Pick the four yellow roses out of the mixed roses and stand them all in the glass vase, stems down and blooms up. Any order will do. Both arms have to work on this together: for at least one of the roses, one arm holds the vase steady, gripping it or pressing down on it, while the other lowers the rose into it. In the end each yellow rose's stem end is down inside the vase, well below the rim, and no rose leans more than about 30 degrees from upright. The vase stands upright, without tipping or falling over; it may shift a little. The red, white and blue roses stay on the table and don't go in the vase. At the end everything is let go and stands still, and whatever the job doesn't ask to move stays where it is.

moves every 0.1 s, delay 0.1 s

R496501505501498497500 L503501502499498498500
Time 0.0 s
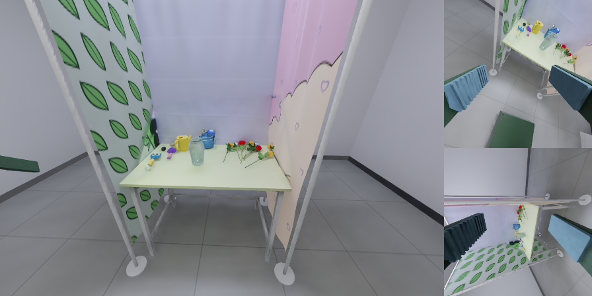C525 R617529283501535594500594465086e681551195 L393547313500563578588463530086e316527245 E500524

R491505509500497493500 L506505502497495495500
R482509518501494486500 L513509505495490491500
R474513527502491480500e498474505 L519511509494486487500
R468516534502489476500e493462503 L524514511492483484500
R465516537503488473500 L527516512491481481500
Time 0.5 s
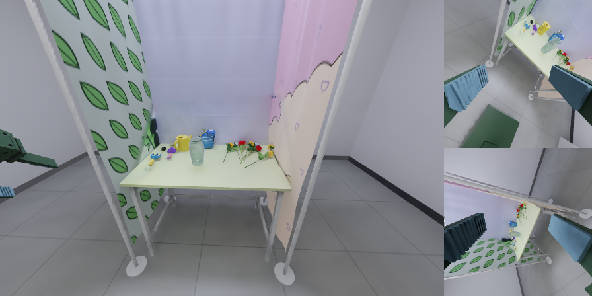C525 R608531293498530595529592472086e679542196 L400550317498568573572450548086e321516248 E500524

R465517537503488472500 L527516512491481481500
R464518538503488471500 L527516512490480481500
R464519538503488472500 L528516513490480481500
R465519538502488472500 L528516513491480481500
R466518538502488471500 L528516512491480480500e518487524
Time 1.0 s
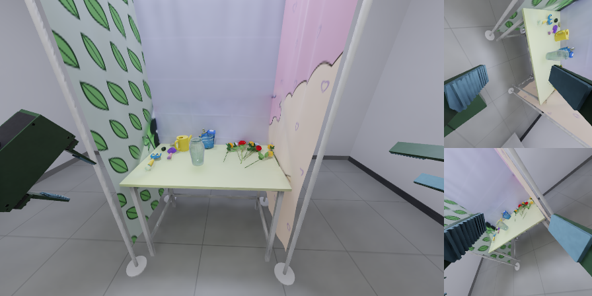C525 R588538313490524596577563493086e665508199 L415557325501580560524441577086e334500257 E500524

R466519536503488471500e442429548 L528516512490481480500e516492524
R471517529502486472500e460454543 L528516512490481480500
R477514522502485472500 L528515511491480480500
R487510512501483476500 L529516511490480481500
R493508505500481476500 L529516512490480481500
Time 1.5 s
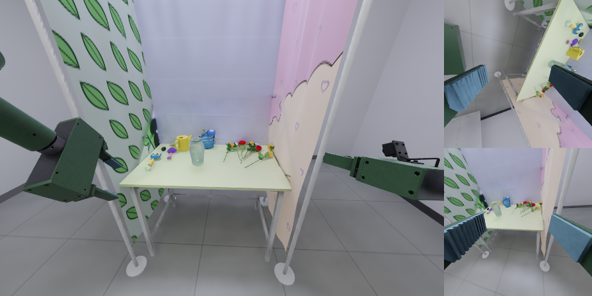C525 R571545329476527593597512521086e643481216 L431564332513586549470456585086e343495267 E500524

R496504501500482478500 L528515512491480480500
R497504499500481478500 L528515512491480480500
R499503499500481478500 L529515512491481480500
R499503500500482477500 L529515512491481480500
R500504500501482476500 L528515512491480480500
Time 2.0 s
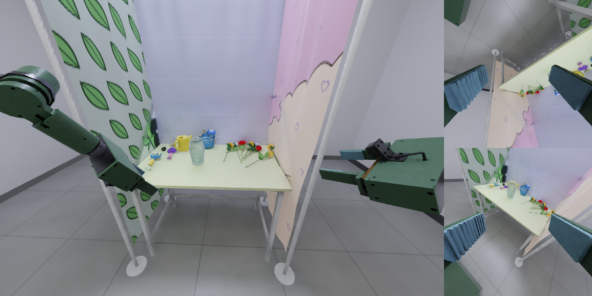C525 R568548328457542580577470556086e624476203 L447571340530585543427491568086e350493277 E500524

R499505499500481476500 L528515512491480480500
R498505500500481476500 L529514512491480480500
R498506500500481476500 L529515512491480480500
R497506499500481476500 L528515511491481480500
R498505499500481476500 L528515511491481480500
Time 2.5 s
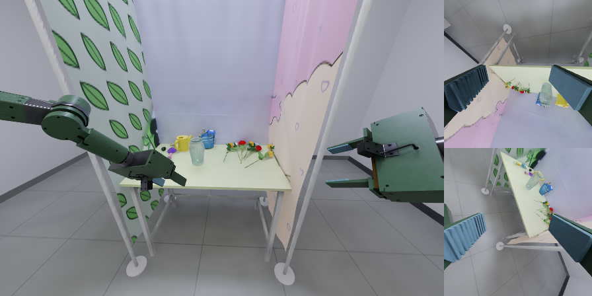C525 R566550327455562564529443577086e598469205 L463578348546577545412534532086e361489283 E500524

R498504499500480476500 L526514511494483482500
R497504500500480476500 L524513510497486485500
R497504500500481476500 L519510507504495492500
R497504500501481476500 L513507506512502498500e616464466
R496504500500480477500 L507504504519507503500
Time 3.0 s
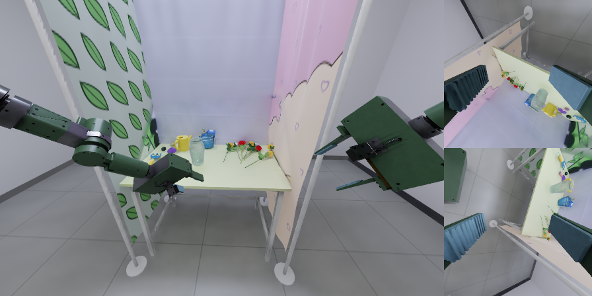C525 R565552327468581549470442576086e586467211 L476584355555563554420559512086e394475279 E500524

R497504500500480477500 L503503502524511508500
R497504500501481476500 L502505501525512508500
R497504500500481476500 L502504501525513508500e540517518
R497504500500480476500 L502505501524513508500e518518528
R496504500501480477500e488502503 L502505501523512508500
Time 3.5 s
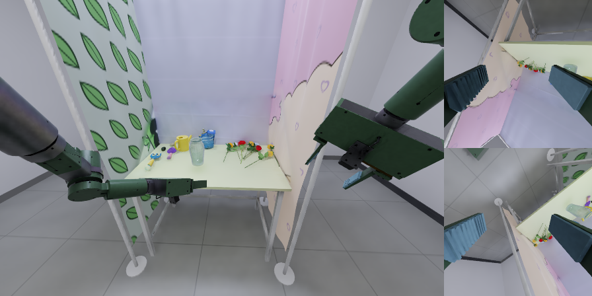C525 R564553326492591541422469554086e574468215 L478583356563542566422531554086e436476276 E500524

R496503500501482479500e493501502 L502505500521511507500
R497503500500484481500 L502505500518510506500e491517535
R497502500500490488500 L502505500512507504500e477509529
R498502500500494493500 L500503501506503501500
R499501501500497497500e508497503 L500503500503501501500
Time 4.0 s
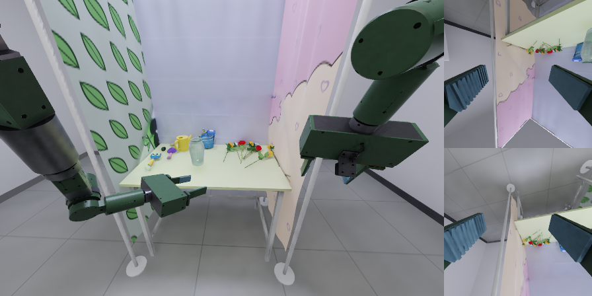C525 R563555326512590542404499528086e568470215 L479585357571526565432501573086e437485290 E500524

Re510496504 L500502499e494501504
L500502499e492499503
hold
L500502499
L500502499
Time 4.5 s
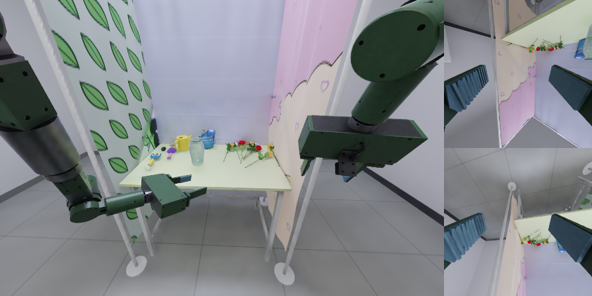C525 R562554326512590542404501527086e569469216 L479585357571525565433499574086e436485292 E500524

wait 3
B505501501
B510502501
B514503501
B517504501
B518505502
B519505502
B519505502
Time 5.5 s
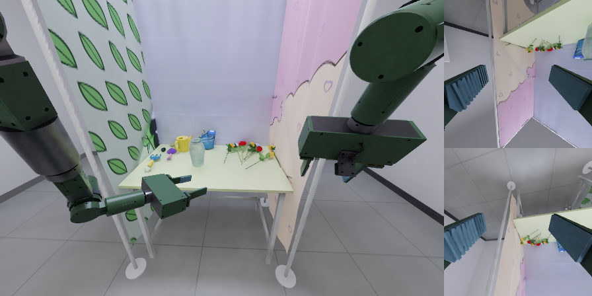C525 R562554332512590543403501525086e571469222 L478585361570526567431499573086e436485296 E500524

B519505502
B519505502
B519505502
B519505502
B519505502
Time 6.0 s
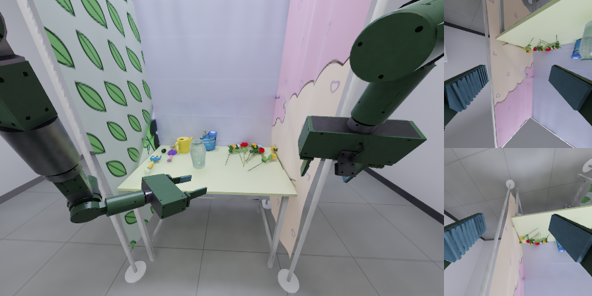C524 R563552330512590542403501526086e572467220 L480583360570526566432499573086e437483295 E500524

B519505501
B519505501
B519505501
B519505502
B519505502
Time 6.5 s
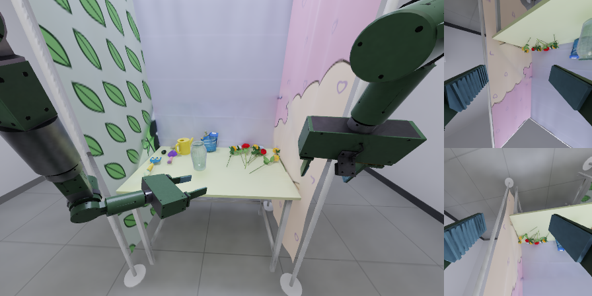C525 R561554324512590542404501527086e568469213 L478584354571526566432499574086e434485290 E500524

B519505502
B519505502
B519505502
B519505502
B518505502
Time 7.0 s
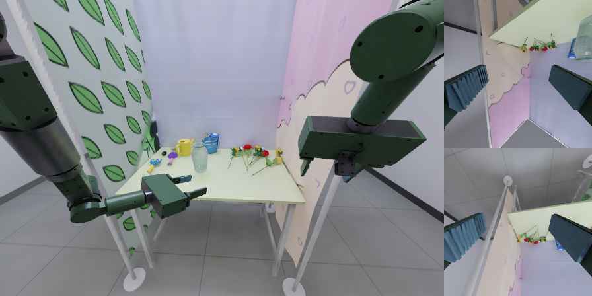C525 R558554329512590542404501527086e566468219 L475584359571526566432499574086e432485295 E500524

B518505502
B518505502
B519505502
B519505501
B519505501
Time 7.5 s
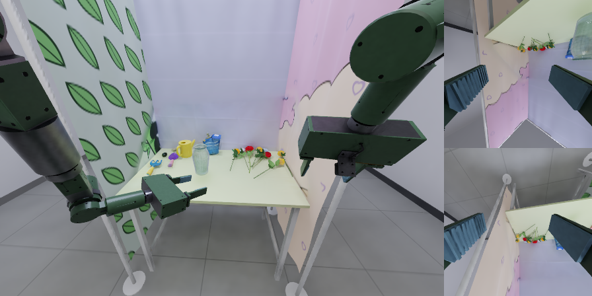C524 R562555327512590542404501526086e570470217 L479586358571526566432499573086e436486293 E500524

B519505502
B519505502
B519504502
B519504502
B519505502
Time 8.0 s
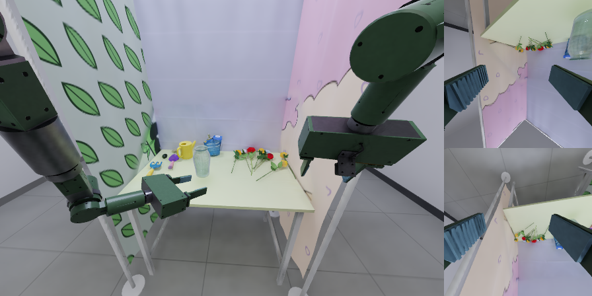C525 R563555328512590542403501526086e571469218 L479585358571526566432499573086e436485293 E500524

B519505502
B519505501
B519505502
B519505502
B519505502
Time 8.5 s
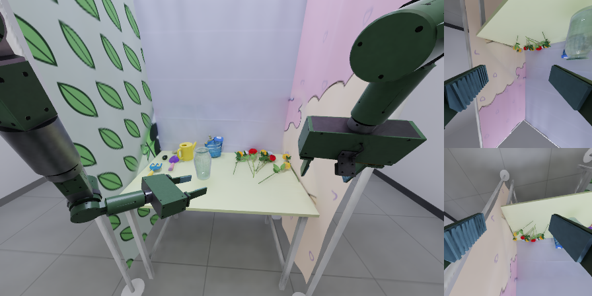C525 R565553326512590542404501526086e572468215 L482584356571526566432499574086e438484291 E500524

B519505502
B519505502
B519505502
B518505502
B518505501
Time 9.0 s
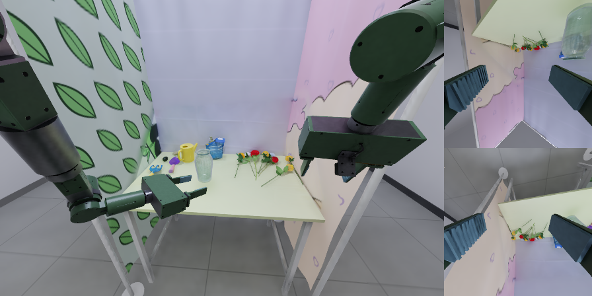C525 R561553328512590542404501527086e568467217 L478583359571526565432499574086e434483294 E500524

B518505501
B519505502
B519505502
B519505502
B519505502
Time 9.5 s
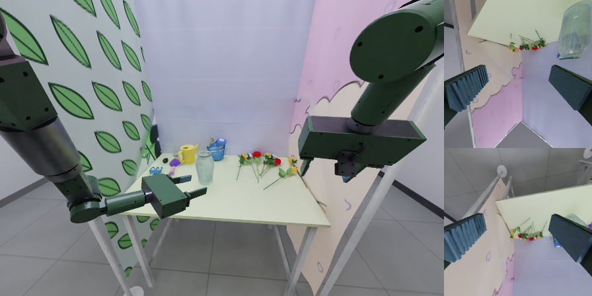C524 R560551328512590542403501525086e568465218 L476581357570526567431499573086e434481292 E500524

B519504502
B519504502
B519505502
B519505501
B519505501
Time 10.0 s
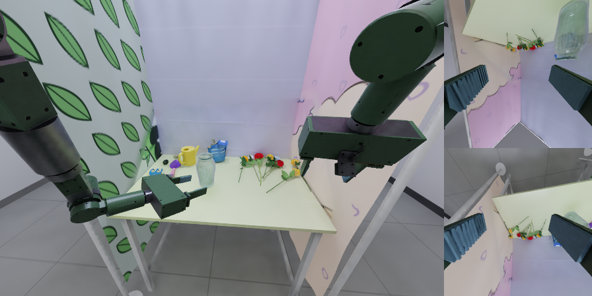C524 R562552330512590542404501527086e569467220 L479583361571526565433499574086e436483297 E500524

B519505502
B519505502
B519505502
B519505502
B519505502
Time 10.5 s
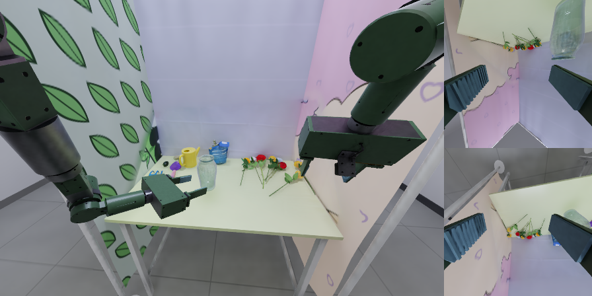C525 R563555328512590542404501527086e570469218 L480585359571526565432499574086e436485294 E500524

B519505502
B519505502
B519505502
B519505502
B519505501
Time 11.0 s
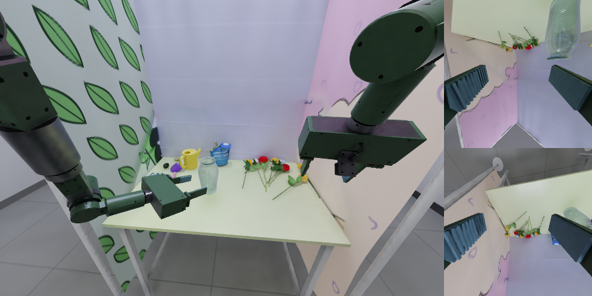C525 R562557327512590542404501526086e569471217 L478587357571526566432499574086e435488293 E500524

B519505501
B519504502
B519504502
B518505502
B518505502
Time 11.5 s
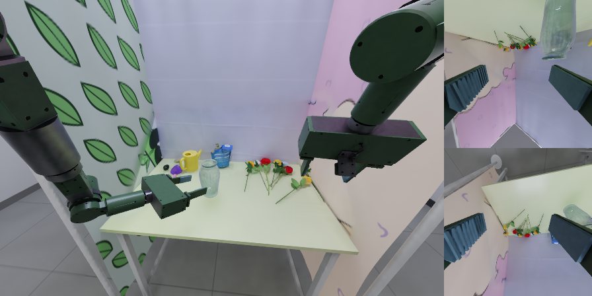C524 R563556327512590542404501527086e570471217 L480587358571526566432499574086e437487293 E500524

B518505502
B519505502
B519505501
B519505501
B519505502
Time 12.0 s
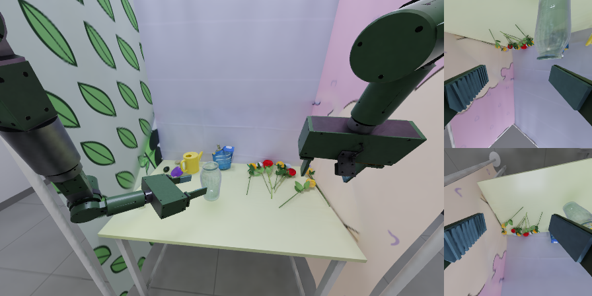C525 R561554328512590542404501527086e568469217 L478585358571526566432499574086e434485294 E500524

B519505502
B519505502
B519505502
B519505502
B519504502
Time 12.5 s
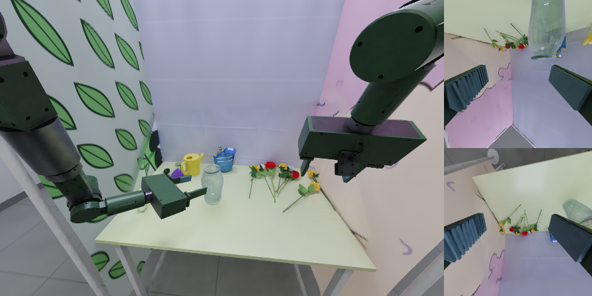C524 R564548332512590542404501526086e571463222 L480579363571526566432499573086e437479298 E500524

B519504502
B519505502
B519505501
B519505501
B519505502
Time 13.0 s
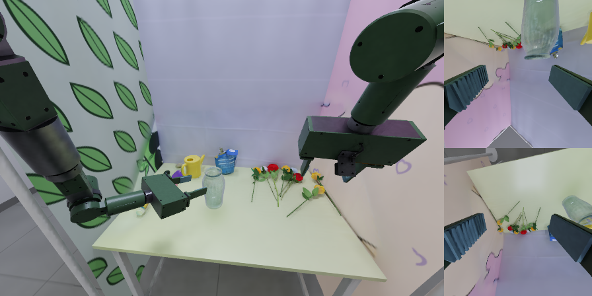C524 R563554330512590542404501527086e571468220 L480584361571526566432499574086e437485296 E500524

B519505502
B519505502
B519505502
B519505502
B519505502
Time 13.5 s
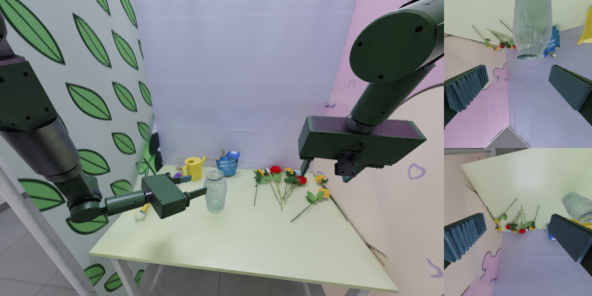C525 R561557333512590542404501526086e568471222 L478587363571526566432499573086e434487298 E500524

B519505502
B519505502
B519504502
B518504501
B518504501
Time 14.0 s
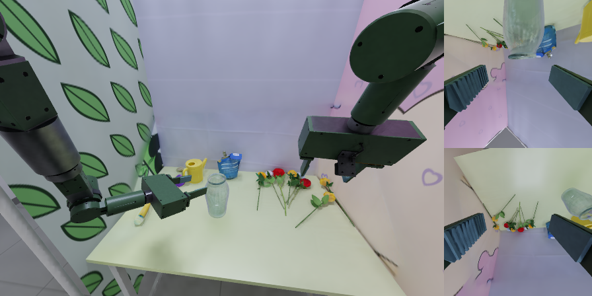C525 R563555328512590542404501527086e570469218 L480585359571526565432499574086e437486294 E500524

B518505502
B519505502
B519505502
B519505502
B519505502
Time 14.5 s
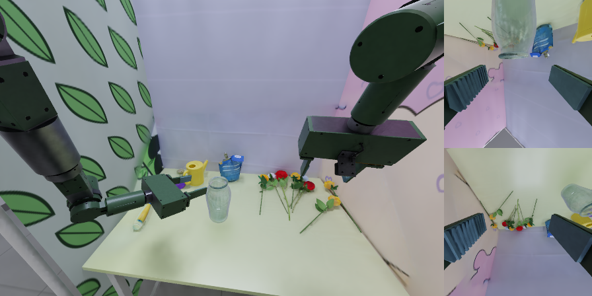C524 R560554329512590542404501527086e567468218 L477584359571526566432499574086e434484294 E500524

B514504501
B509503501
B505502501
hold
hold
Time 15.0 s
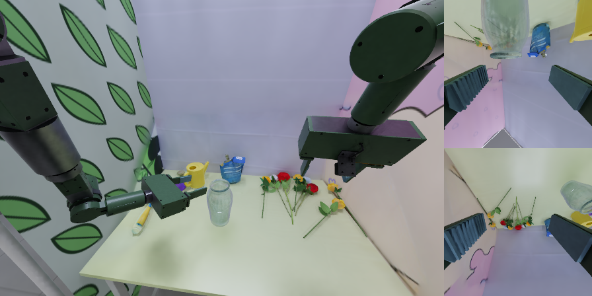C525 R565554327512590542403501526086e573468217 L481584357571526566432499573086e438484291 E500524

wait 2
R503504505 L500500500497498499500
R506508511499500501500 L501501500494495497500
R511516522497500501489 L503501499488490495500e488489489
R516523532496500502489 L503502499483486494500e484483481
R520530540496501503486e523492562 L504501499480483492500
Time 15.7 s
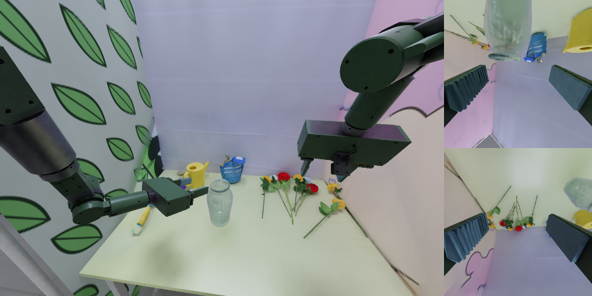C525 R568559334511591540403500526078e575467227 L482586357564532570424513564086e436481287 E500524

R522533545495501503489e526496569 L505502499478481491500
R523535545494500503485 L505502498478481491500
R523535546495500502488 L506503498478482491500e484488481
R522536546495501502489 L505502499484487493500e488493491
R522537545495502502492 L504502498491492495500
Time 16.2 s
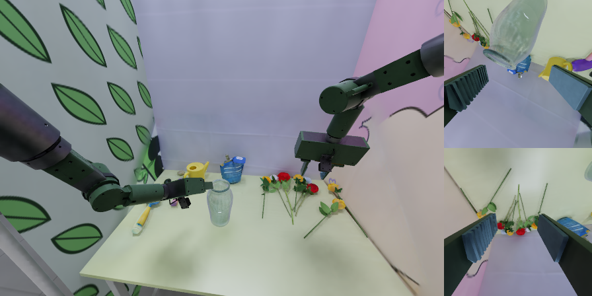C525 R580576359506594532404497527053e585468262 L484588356546552572414545523086e431474276 E500524

R522537545495503501495 L504504499503502499500
R520538546495505500500 L503504499513510503500
R519539546495506500500 L501507498519515505500
R519540546495506500500 L502506499524518505500
R520540545495506500500 L502508497524519506500e507533550
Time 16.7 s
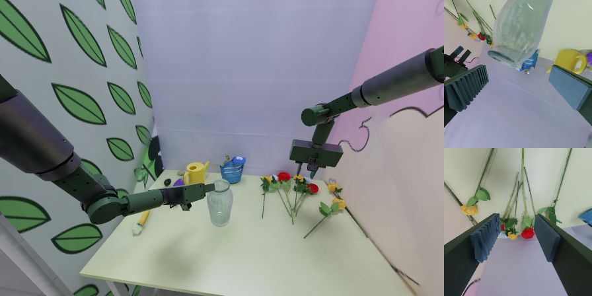C525 R591595385507597524406498535046e591483295 L486588356555539574418538542086e436479283 E500524

R519540545495506500500 L502507497524519506500e494536553
R517536541496505499500 L501506498521516504500
R515532536496504499500 L501507498519514504500
R510523524497503500500 L501506498513510503500e489521526
R507515514498502500500 L501504499507507502500e482512518
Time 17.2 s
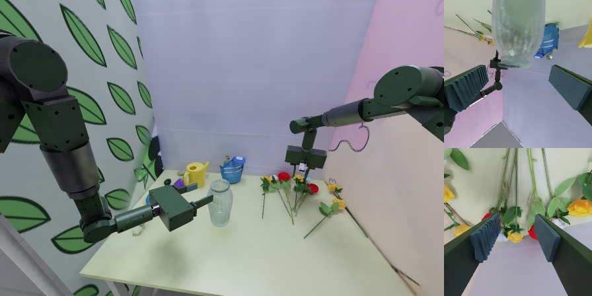C525 R599613406510598516410502544046e594506318 L487592354574517565434504575086e438496304 E500524

R503507507 L500501500503503500500
R501502501
hold
hold
hold
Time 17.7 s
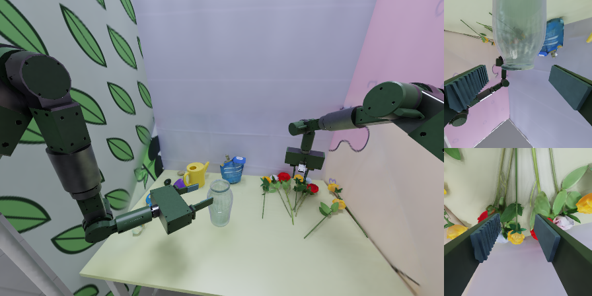C525 R599616410511598515411503545046e592512323 L485593356577514562438500578086e432499311 E500524

hold
R501503503 L503500502
R503507505 L505500504
R506516508500500500488 L509502507
R508522512500500501488 L514503510
R509525513500500501489 L515503511e495501503
R509525514500500500491 L515503512e491501504
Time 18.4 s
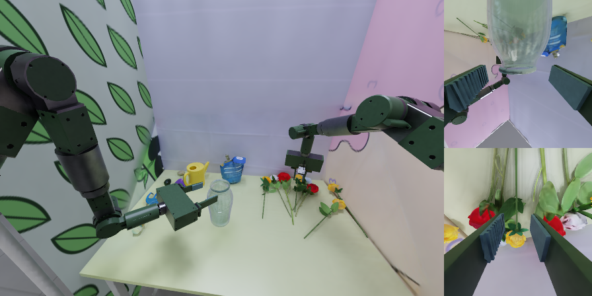C525 R602623415510598515411502545032e594519327 L490594359578515561438500578086e434500311 E500524

R507523510500500500495 L514502513
R505521507 L514503511
R504518505 L514503511
R503516504 L513503511e494503504
R502511503 L510502507e490502505
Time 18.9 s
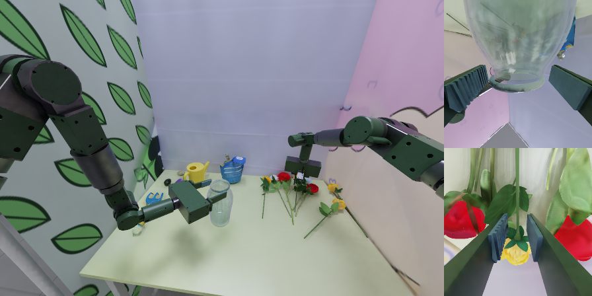C525 R605634420510598515411502545025e596530331 L498595366578515561438500578086e434502312 E500524

R501507502 L506501505
R500504501500500500475 L502501502500500501480
R500501500500500500475 L500500500500500501480
R500500500500500500491 L500500500500500500489
L500500500500500500489
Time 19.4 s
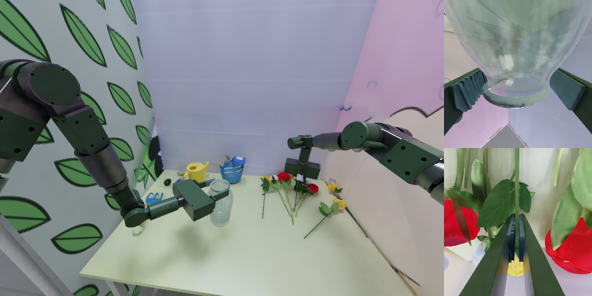C525 R605636420510598515411502545004e596532332 L500595368577515562438500578077e433503313 E500524

L500500500500500500489
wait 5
R500494500502500499497
R500489500504500498497
R501477501509500495497
R500467502513499493497
R494457500516496494497
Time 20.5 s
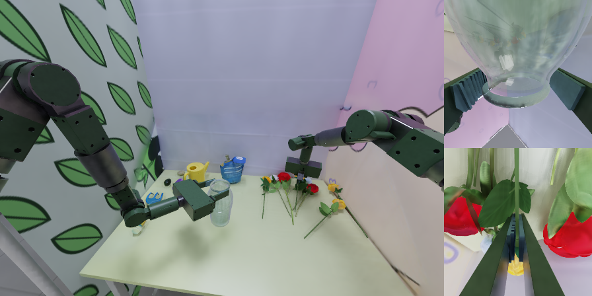C525 R606631420515596524411502546004e593522328 L500595368577515562438500578077e433503313 E500524

R489453497517494495497
R479451493518489497497
R469452489518485499497
R463451488517482500497
R459451486517479501497
